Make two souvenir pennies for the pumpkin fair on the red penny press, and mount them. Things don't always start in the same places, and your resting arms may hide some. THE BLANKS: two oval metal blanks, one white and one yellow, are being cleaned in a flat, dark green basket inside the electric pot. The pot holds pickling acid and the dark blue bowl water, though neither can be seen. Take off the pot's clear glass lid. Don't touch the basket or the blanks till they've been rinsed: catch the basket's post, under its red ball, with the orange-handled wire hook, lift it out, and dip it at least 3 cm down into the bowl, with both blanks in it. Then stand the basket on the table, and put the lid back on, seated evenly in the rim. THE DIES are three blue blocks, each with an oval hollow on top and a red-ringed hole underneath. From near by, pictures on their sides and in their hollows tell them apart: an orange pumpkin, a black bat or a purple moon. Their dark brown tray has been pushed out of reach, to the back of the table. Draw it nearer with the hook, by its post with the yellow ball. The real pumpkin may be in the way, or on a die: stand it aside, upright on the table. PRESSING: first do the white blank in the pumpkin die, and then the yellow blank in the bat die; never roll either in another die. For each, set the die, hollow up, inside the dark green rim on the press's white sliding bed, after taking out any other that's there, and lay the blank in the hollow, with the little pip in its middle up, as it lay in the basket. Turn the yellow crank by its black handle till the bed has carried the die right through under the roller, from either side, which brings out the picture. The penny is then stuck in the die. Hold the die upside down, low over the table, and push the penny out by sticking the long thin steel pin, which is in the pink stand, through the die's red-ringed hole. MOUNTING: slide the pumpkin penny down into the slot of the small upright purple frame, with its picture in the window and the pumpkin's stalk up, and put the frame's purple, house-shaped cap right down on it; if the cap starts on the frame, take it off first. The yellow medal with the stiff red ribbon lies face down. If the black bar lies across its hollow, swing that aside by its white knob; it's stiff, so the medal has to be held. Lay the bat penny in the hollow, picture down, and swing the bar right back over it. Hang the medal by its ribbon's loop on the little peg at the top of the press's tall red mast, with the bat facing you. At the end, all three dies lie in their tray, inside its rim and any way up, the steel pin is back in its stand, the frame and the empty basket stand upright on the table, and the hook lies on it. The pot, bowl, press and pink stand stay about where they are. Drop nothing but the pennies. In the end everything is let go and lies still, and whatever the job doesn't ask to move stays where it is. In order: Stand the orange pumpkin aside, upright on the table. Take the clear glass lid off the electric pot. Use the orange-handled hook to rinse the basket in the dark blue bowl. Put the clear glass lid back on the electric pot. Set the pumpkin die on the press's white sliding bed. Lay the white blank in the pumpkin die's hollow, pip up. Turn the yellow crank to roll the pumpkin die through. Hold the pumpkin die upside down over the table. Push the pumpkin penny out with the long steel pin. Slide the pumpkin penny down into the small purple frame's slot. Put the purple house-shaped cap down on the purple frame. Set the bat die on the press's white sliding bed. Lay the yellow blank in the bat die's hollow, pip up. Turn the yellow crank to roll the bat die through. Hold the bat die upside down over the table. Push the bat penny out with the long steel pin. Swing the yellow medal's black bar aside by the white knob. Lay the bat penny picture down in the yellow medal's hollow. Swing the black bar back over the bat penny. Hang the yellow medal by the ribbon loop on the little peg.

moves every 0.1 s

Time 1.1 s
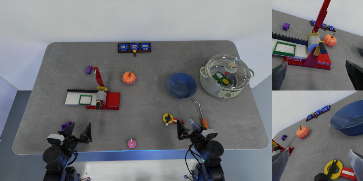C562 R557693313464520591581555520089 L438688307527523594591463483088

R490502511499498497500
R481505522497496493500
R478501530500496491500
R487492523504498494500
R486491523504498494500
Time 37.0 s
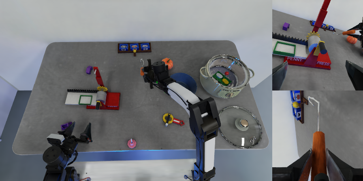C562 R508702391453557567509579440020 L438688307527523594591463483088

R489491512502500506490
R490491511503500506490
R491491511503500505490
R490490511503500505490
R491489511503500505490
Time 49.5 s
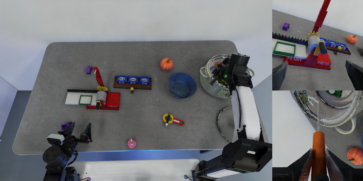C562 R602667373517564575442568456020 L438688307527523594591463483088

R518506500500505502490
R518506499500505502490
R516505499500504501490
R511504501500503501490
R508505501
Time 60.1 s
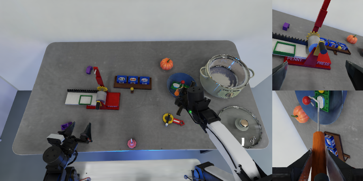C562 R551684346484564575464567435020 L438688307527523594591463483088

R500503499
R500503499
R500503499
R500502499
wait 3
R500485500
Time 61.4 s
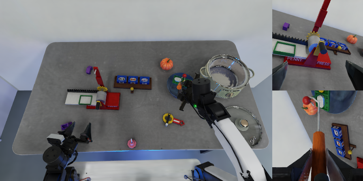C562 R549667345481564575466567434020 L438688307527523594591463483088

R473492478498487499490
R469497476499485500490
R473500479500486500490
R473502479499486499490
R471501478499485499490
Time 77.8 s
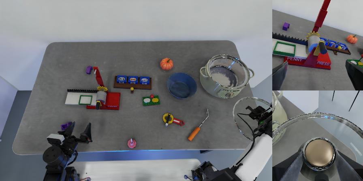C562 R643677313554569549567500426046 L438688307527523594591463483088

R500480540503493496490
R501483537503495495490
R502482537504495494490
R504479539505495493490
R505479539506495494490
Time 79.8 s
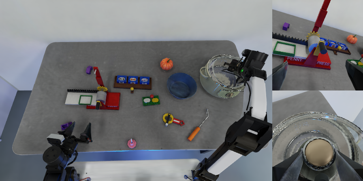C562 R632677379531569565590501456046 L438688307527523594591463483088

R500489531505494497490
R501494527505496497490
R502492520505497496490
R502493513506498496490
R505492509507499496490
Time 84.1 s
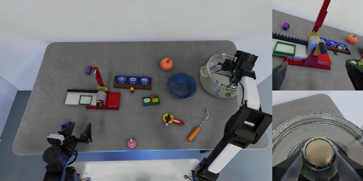C562 R632686388530565570592500461046 L438688307527523594591463483088

R499505499499500501520
R499505499499500501520
R499505499499500501518
R498515495495500502500
R497518495494500503500
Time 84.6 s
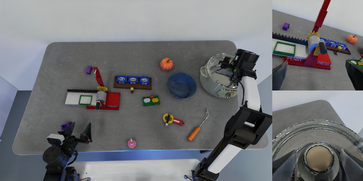C562 R632684388531562572592500461064 L438688307527523594591463483088

R498515496496500502500
R499510497
R499504499
hold
hold
hold
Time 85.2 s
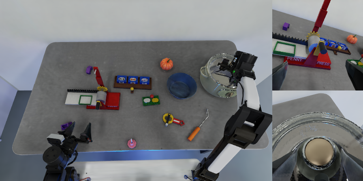C562 R631687387530565570592500461064 L438688307527523594591463483088

R498487496 L512496507497500502479
R496473491 L525492514495500503479
R495462488 L527485520496498504487
R496472492 L513486515499495502500
R489490486499497501500 L514487515498496502500
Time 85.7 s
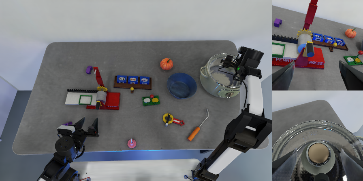C562 R630677384530564571592500461064 L448685313527532591593466484067

R481500479498494501500 L522488517496498503500
R475497476499492500500 L528487520495498503500
R473497476501491499500 L527490522495498503500
R471500476501490499500 L525493524494498503500
R470501477501490500500 L524496524494498503500
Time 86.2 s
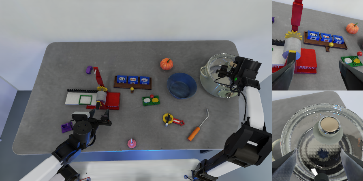C562 R620678371522566572596500471064 L461682323525543587595471488067

R470500477501490500500 L523500525494499504500
R470501476501489500500 L521505526494499504500
R471501476501489499500 L520507527494499504500
R470501476501490499500 L518510529494499504500
R469501475502490500500 L516514530494499504500
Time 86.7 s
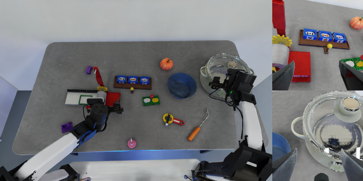C562 R607680359511566574599500485064 L471685336520554582597477491067

R470501475502490500500 L515517530493500504500
R471501475501489500500 L516516530493500504500
R470501475501489500500 L516517530493501505500
R469502474500490500500 L515520530493501506500
R469503473500490500500 L514521530492501506500
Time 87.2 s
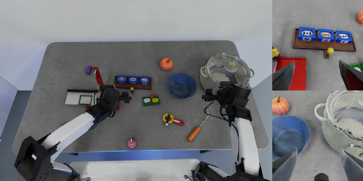C562 R594682346501565576600500499064 L478693352517564575598482493067

R470503473500490500500 L514520530492500505500
R470504473500489500500 L514521529492500505500
R469504473500489500500 L514522529492500506500
R469504472500490500500 L514522529492501506500
R469504472500490501500 L513523529492501506500
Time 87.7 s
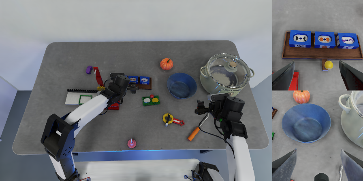C562 R581684333490565576599499514064 L485701367512572568599488495067

R470504472500490501500 L513523528492500506500
R470504472500490501500 L513524528491500507500
R472503474500491500500 L511523525491500506500
R481503482500493500500 L505519515493500505500
R486502485500495500500 L504517511494500504500
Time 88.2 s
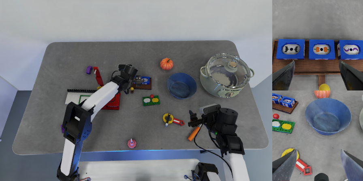C562 R570685322480564574596499527064 L491708379508579560600494495067

R486502485500495500500 L507514512495501504500
R486501485500495500500 L506516511495501504500
R489502488499497500500 L504516508495500504500
R491502490 L503514507496500503500
R493501492500498500500 L502512505497500503500
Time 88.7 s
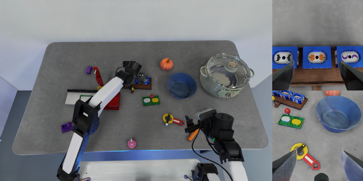C562 R565686317476564573595499532064 L494711385506582557600497495067

R494501492 L501512504497500502500
R494501492500498500500 L501511505497500502500
R494501493 L501512505496500503500
R494501493500498500500 L501512504496500503500
R497500495 L499512500497500502500
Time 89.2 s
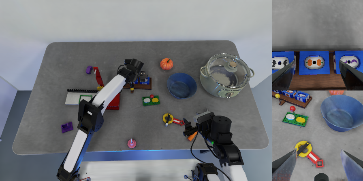C562 R563686314474564572594499535064 L496712388505583555600498495067

R499499497 L498510499
R499499498 L498508499
R498499498 L498506500
R499499498 L498506500
R499499498 L499506500
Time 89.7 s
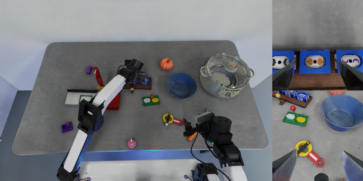C562 R563686314474564572594499535064 L496713387504584554600498495067

L499506500
L499505500
L500503500
hold
hold
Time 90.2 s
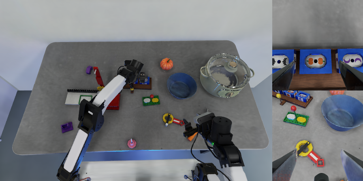C562 R562686314473564572594499535064 L495715387504584554600499495067

hold
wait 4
L499507501
L500513502
L500514503
L499510504
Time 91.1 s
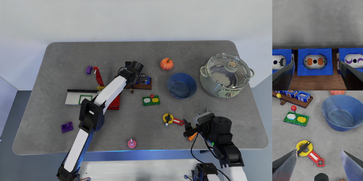C562 R562686314473564572594499535064 L496718388504585553600499495067

L498506505
L498507504
L500507504
L500505503
L500506502
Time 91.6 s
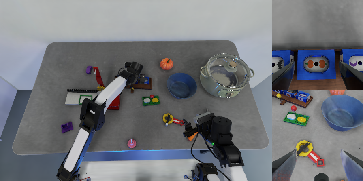C562 R562686314473564572594499535064 L495721389503585553600499495067

L500505502
L500508501
L499508500
L500505501500500500460
L500502501500500500460
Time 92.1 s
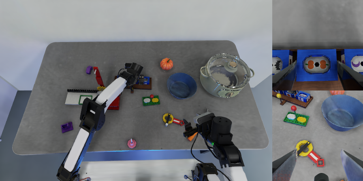C562 R562686314473564572594499535064 L495723389503584554600499495060

L500501501500500500460
L500501501500500500460
L500501501500500500460
hold
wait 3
L500494500
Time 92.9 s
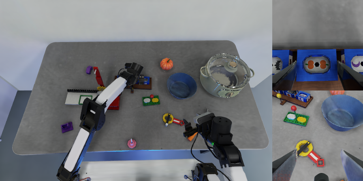C562 R562686314473564572594499535064 L495723389503585553600499495060

L500488500
L497470494
L494454489
L490442480501500498490
L488442472
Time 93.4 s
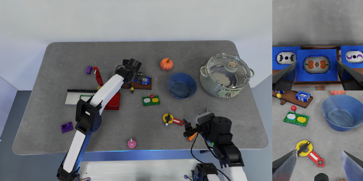C562 R562686314473564572594499535064 L492709384504585553600499495060

L487446467
L487448466
L486448467501499498490
L485448467
L483451467
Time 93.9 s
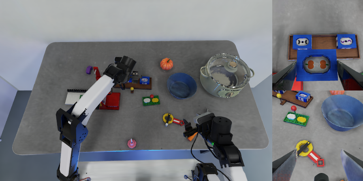C562 R562686314473564572594499535064 L486687370506584553600497494060

L482454466500499499490
L478464469
L475471471
L480481479500499499490
L477486481
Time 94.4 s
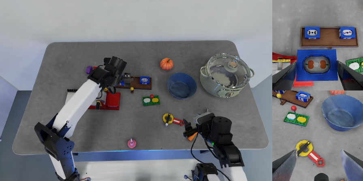C562 R562686314473564572594499535064 L477675358506585552600496495060

L472490479
L475490483501499498490
L475493487503500498490
L472499486502500498490
L470500485
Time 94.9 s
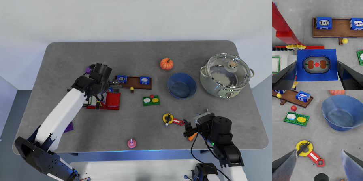C562 R562686314473564572594499535064 L464676349506586551600495497060

L470500486503500498490
L469503486503501498490
L468503486503501498490
L469503486503501498490
L469504486503501498490
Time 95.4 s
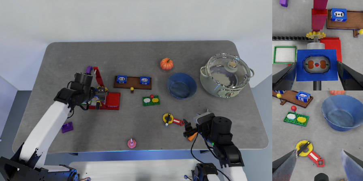C562 R562686314473564572594499535065 L448681342507585552600493497060

L470504487
L472509490
L474514492503501499490
L479513495
L484516500503501498490
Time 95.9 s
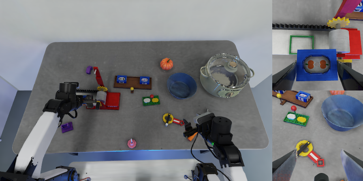C562 R562686314473564572594499535065 L435690337507586551600493499060

L487520504503502498490
L488522504503502499490
L494510504503501499490
L497506505504501499490
L498508505504501499490
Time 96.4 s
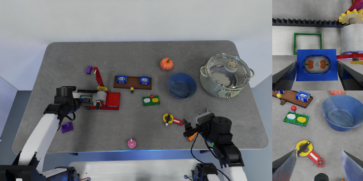C562 R562686314473564572594499535065 L430700338508585552600492498060

L498511504
L499507504
L499503504503501499490
L499502503
L500502503
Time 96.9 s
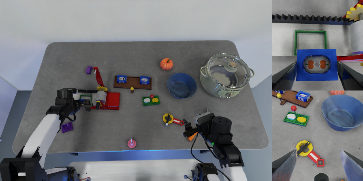C562 R562686314473564572594499535065 L429705339508585552600492498060

L500501503
L500501502
L500501502
L501498501
L502495501
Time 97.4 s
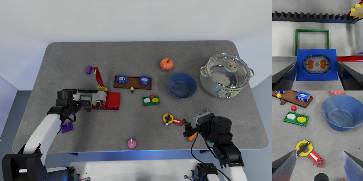C562 R562686314473564572594499535065 L428708340508585552600492498060

L502494501
L502494501
L502494501
L502494501
L502495501
L501497500
hold
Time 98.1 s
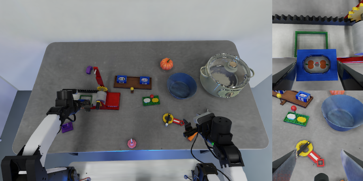C562 R562686314473564572594499535065 L428707340509584554600491497060

hold
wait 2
L500503510497500499490
L499505520495500499490
L497506524494500500490
L496506522495500501490
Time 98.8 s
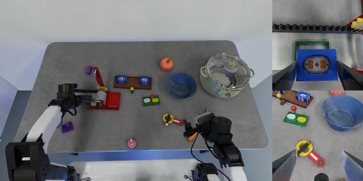C562 R562686314473564572594499535065 L428708347510586550599490497060

L497506513496500501490
L498506506
L498506502
L498506503
L498505503
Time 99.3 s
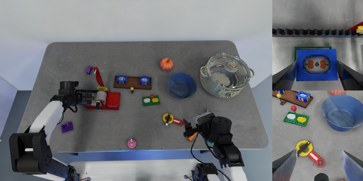C562 R562686314473564572594499535065 L428711350510588547599490497060

L498506502
L498507501
L498509500
L496507500502499500490
L495505501505499500490
